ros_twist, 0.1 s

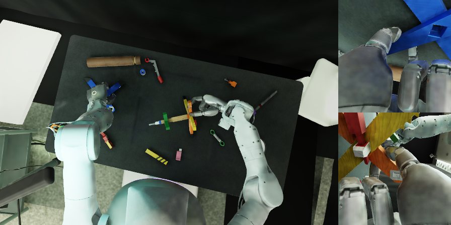R 451 -71 112, -54 82 -22, -68 -27 68, 24, tips -48 -80 197, -46 -112 198, -27 -79 96, -7 -82 91, 12 -87 82. L 488 318 12, 13 -12 -98, 67 75 0, 24, tips -50 78 194, -50 113 194, -26 78 96, -7 82 92, 11 86 82. Camera 381 10 1287, 4 1 -100, 16 -99 0

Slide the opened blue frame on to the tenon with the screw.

right_twist: {linear: {x: 0.000, y: 0.000, z: 0.000}, angular: {x: 0.00, y: 0.00, z: 0.00}}
right_gripper: {position: 0.000}
right_thumb: {thumb_x: 0.000, thumb_y: 0.000, thumb_z: 0.000}
right_index: {index_x: 0.000, index_y: 0.000, index_z: 0.000}
right_middle: {middle_x: 0.000, middle_y: 0.000, middle_z: 0.000}
right_ring: {ring_x: 0.000, ring_y: 0.000, ring_z: 0.000}
right_little: {little_x: 0.000, little_y: 0.000, little_z: 0.000}
left_twist: {linear: {x: -0.030, y: -0.037, z: 0.135}, angular: {x: -0.25, y: 0.14, z: 0.40}}
left_gripper: {position: 0.000}
left_thumb: {thumb_x: 0.000, thumb_y: 0.000, thumb_z: 0.000}
left_index: {index_x: 0.000, index_y: 0.000, index_z: 0.000}
left_middle: {middle_x: 0.000, middle_y: 0.000, middle_z: 0.000}
left_ring: {ring_x: 0.000, ring_y: 0.000, ring_z: 0.000}
left_little: {little_x: 0.000, little_y: 0.000, little_z: 0.000}
